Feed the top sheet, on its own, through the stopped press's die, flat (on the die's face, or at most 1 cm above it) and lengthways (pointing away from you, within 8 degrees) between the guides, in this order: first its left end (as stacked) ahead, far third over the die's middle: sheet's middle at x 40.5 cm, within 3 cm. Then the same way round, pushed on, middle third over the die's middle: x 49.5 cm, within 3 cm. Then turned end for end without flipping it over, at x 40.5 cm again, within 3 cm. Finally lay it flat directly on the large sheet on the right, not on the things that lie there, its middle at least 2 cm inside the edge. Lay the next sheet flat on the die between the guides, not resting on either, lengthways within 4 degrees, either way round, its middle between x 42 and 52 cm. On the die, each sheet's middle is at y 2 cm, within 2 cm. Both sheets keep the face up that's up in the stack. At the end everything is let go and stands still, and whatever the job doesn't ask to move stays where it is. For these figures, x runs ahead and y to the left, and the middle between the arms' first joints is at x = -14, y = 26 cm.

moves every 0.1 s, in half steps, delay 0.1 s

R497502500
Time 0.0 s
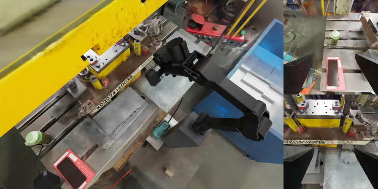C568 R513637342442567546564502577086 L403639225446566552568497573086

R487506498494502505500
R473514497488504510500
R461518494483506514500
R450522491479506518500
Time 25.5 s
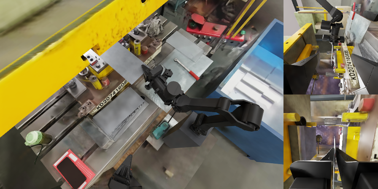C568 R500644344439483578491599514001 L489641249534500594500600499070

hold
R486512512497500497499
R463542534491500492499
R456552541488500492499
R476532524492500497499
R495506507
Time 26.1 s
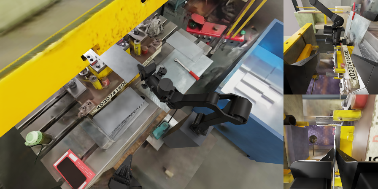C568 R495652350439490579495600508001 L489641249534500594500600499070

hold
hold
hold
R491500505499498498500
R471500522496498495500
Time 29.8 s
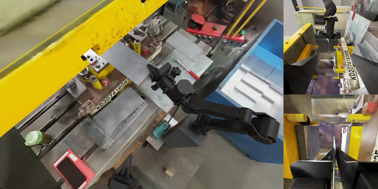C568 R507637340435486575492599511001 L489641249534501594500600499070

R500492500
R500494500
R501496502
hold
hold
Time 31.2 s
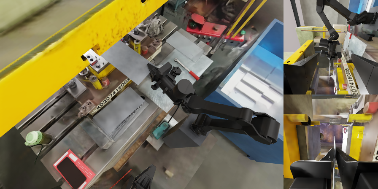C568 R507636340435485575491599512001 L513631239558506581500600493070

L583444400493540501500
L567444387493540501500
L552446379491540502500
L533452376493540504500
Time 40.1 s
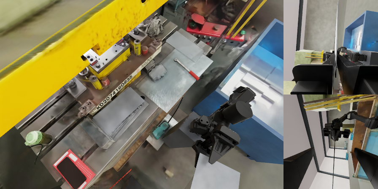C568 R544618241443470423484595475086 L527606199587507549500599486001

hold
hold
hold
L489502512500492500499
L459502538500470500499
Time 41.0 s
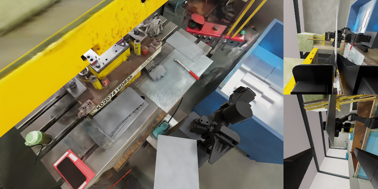C568 R544618241443470423484595475086 L509606211561507579504599488001

L419502519498456501499
L466500506500482500499
L491500502
hold
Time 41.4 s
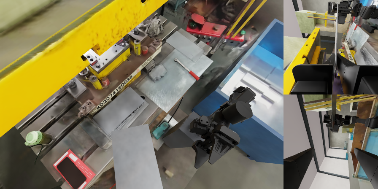C568 R544618241443470423484595475086 L494605215538506592508599490001

hold
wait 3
L501498502
L505492509500498500499
L508484519501494502499
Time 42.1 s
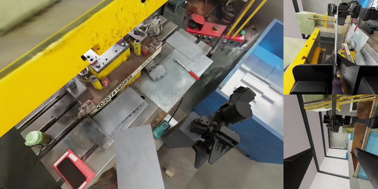C568 R544618241443470423484595475086 L494605215539506592507599490001

L513474528503492500499
L517468538503492500499
L522464550503492500499
L527462562503490500499
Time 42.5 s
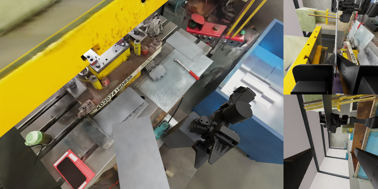C568 R544618241443470423484595475086 L497600221533505594508599492001

L529460573503488500499
L528462584504486502499
L528466597506486500499
L527472608506484500499
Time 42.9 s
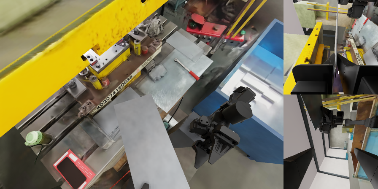C568 R544618241443470423484595475086 L503594238525505597507600493001

L522478618506484500499
L520488628504484502499
L514500636504482502499
L505512641506482500499
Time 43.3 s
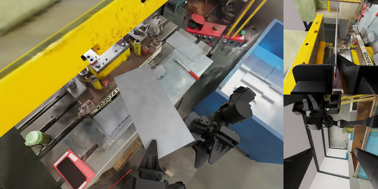C568 R544618241443470423484595475086 L508592266512502599506600497001

L498524644506482500499
L486534644505482503499
L478546640505482503499
L470558634505482503499
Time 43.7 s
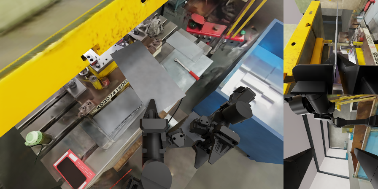C568 R544618241443470423484595475086 L505600295499499600505600501001

L459566627504482502499
L454572619504484502499
L449576607504486502499
L446580594504486502499
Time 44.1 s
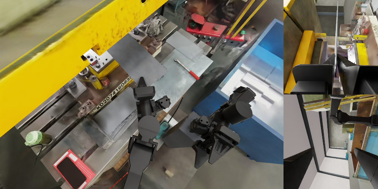C568 R544618241443470423484595475086 L496616319488497599503600504001

L446578581504486502499
L448572568504488502499
L449568557504490502499
L457556545504492502499
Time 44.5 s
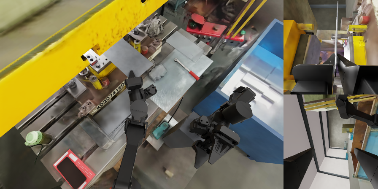C568 R544618241443470423484595475086 L486630332480495598502600506001

L465548533503494503499
L474534522501494502499
L486518512
L495504504
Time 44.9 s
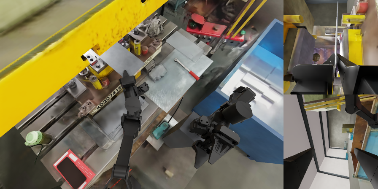C568 R544618241443470423484595475086 L479640338476493597500600507001

hold
hold
L502496499
L503496500
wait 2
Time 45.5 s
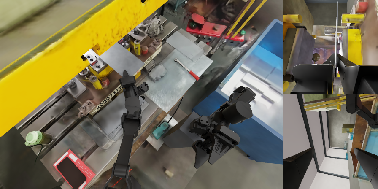C568 R544618241443470423484595475086 L479640338475493597500600507001

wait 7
L500516503497500500499
L499548508492500499499
L498560510489500499499
L497542505492500499499
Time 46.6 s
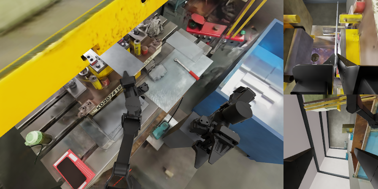C568 R544618241443470423484595475086 L479644339476496597500600504001

L497514503
hold
hold
hold
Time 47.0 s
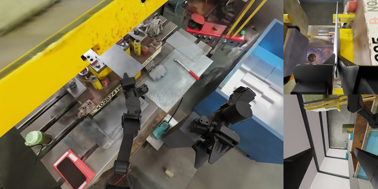C568 R544618241443470423484595475086 L479648339475498597500600502001

hold
L503486495501500502499
L508460488507500502499
L508454485508502503499
L505470490
L503492497
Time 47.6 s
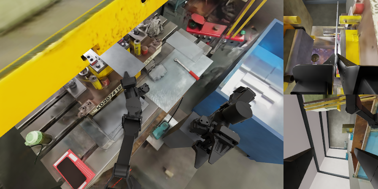C568 R544618241443470423484595475086 L480641337476494597499600506001

hold
L497504500
hold
hold
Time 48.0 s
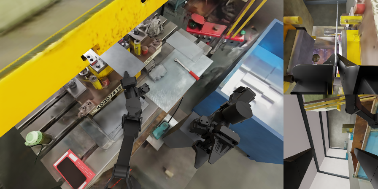C568 R544618241443470423484595475086 L480641337476494597499600506001

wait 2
L506498498500502500499
L522498486500512500499
L546498468500524500499
L570498450501536502499
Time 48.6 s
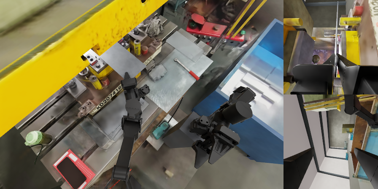C568 R544618241443470423484595475086 L482641335481494598499600505001

L583500434501542502499
L590502417501548502499
L591508401500550503499
L586512392500550503499
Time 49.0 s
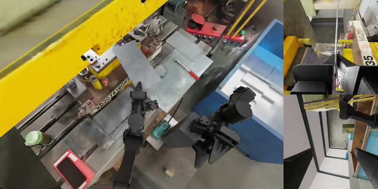C568 R544618241443470423484595475086 L502641319515494599502600506001

L576514392500546503499
L563514401498540501499
L544512420498530501499
L527508448500518500499
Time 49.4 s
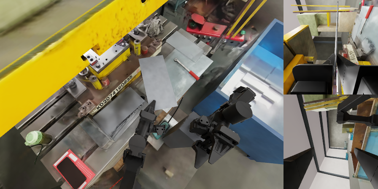C568 R544618241443470423484595475086 L515642301540494591503600505001

L510504478500508500499
L503500495
hold
hold
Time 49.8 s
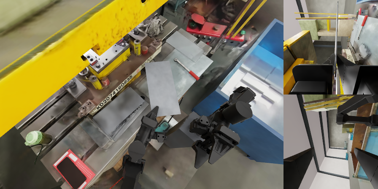C568 R544618241443470423484595475086 L517643296545494589503600505001

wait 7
L504512505
L515538514500504500499
L525572523498510501499
L535606528497514503499
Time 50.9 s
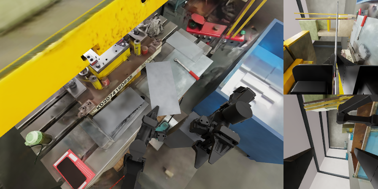C568 R544618241443470423484595475086 L518647298547494588503600505001

L539628524495518504499
L541642514495518504499
L537644503498518504499
L530632492497516503499
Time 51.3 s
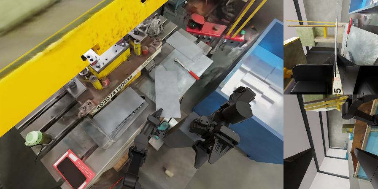C568 R544618241443470423484595475086 L526673301557498582502600501001

L522606486497514503499
L512564490498508501499
L505528496
hold
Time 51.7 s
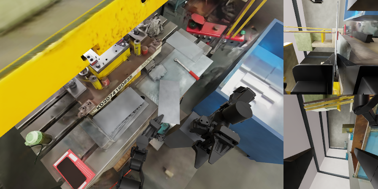C568 R544618241443470423484595475086 L531691298564499577501600499001

hold
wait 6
L500522500495500504499
L500562503488500510499
L500574503485500510499
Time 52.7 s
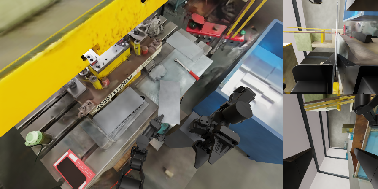C568 R544618241443470423484595475086 L531694298564502577500600498001

L500546500491500505499
L500512500
hold
hold
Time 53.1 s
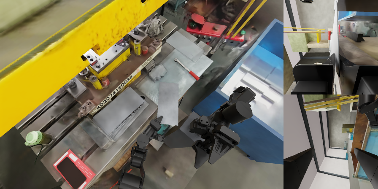C568 R544618241443470423484595475086 L531701299564507577496600494001

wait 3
L497502497498500501540
L496500495500500500540
L497502497500500500540
L500500500500500500521
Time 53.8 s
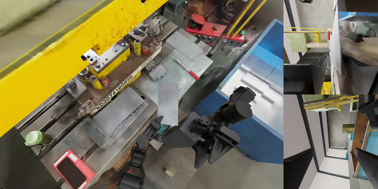C568 R544618241443470423484595475086 L530702298563508577496600493040

hold
hold
hold
hold
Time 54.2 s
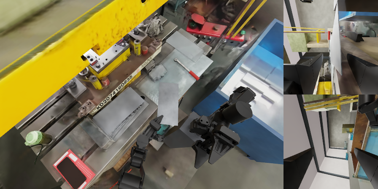C568 R544618241443470423484595475086 L530702298563508577496600493051

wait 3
L500498494
L501496483496496501500
L500492466490490501500
L500490448486486502500
L495490433484484503500
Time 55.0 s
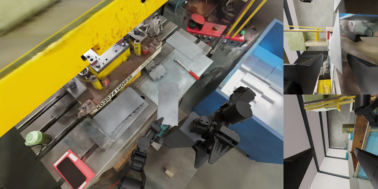C568 R544618241443470423484595475086 L530700292559513580496599487051

L489492420483482504500
L480492409484480506500
L469496403484478509500
L463498402484480509500
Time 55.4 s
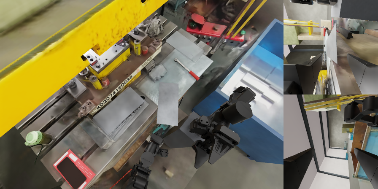C568 R544618241443470423484595475086 L527699277549523584493597477051

L461500409487482509500
L461502420489484509500
L466500439492488507500
L479500463495492504500
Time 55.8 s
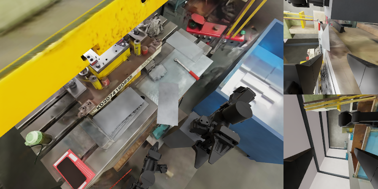C568 R544618241443470423484595475086 L518698259535533587489594468051

L491502484
L497500497
hold
hold
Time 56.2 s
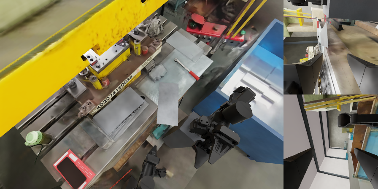C568 R544618241443470423484595475086 L517698257534534588489594467051

hold
hold
R497500500502502499500
R487500500504506499500
R470500499507510496500
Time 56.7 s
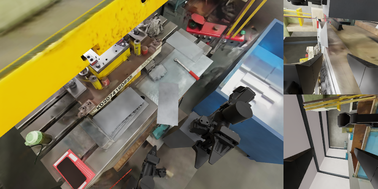C568 R544618241442471424484596476086 L517698257534534588489594467051

R453504501511516491500
R437506504514520488500
R423508508515524487500
R408516513517528483500
